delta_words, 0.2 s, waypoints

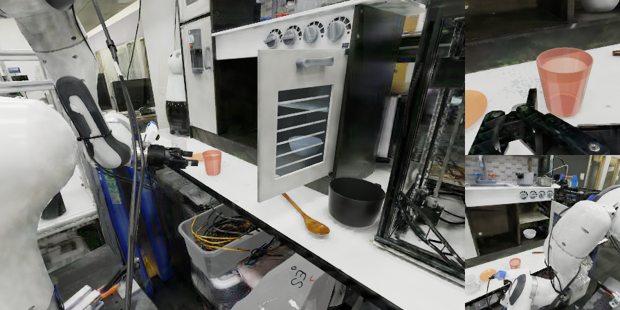R -146 308 791, 90 24 35, 36 2 -93, 88. Camera 384, -1 35 94, 100 3 0

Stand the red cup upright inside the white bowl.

R right 5 up 1 away 10 tipnear 1 ccw 2 tipright 2
